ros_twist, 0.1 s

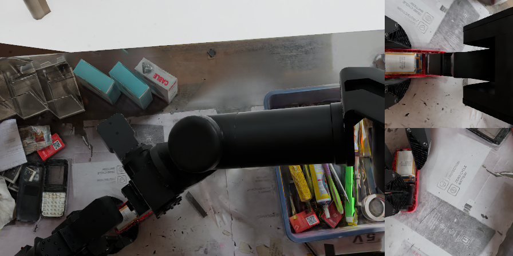R 216 129 24, -8 14 -99, 50 -85 -16, 0. L 188 177 18, 25 -44 -86, -86 -51 1, 46. Camera 170 44 916, 20 -2 -98, -8 -100 0

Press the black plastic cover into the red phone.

right_twist: {linear: {x: 0.003, y: -0.002, z: -0.004}, angular: {x: 0.00, y: 0.00, z: 0.00}}
right_gripper: {position: 0.000}
left_twist: {linear: {x: 0.000, y: 0.000, z: 0.000}, angular: {x: 0.00, y: 0.00, z: 0.00}}
left_gripper: {position: 0.035}
